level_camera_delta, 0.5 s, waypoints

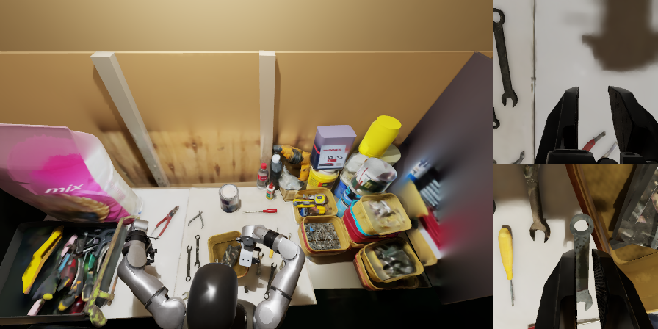R 29 943 313, 1 100 -2, -99 1 17, 11. L -389 920 268, 3 98 -18, -99 1 -15, 21. Camera 1051, 2 75 66, 100 -2 0

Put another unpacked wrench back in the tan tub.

R428507490500496501489 L500500500500500500499
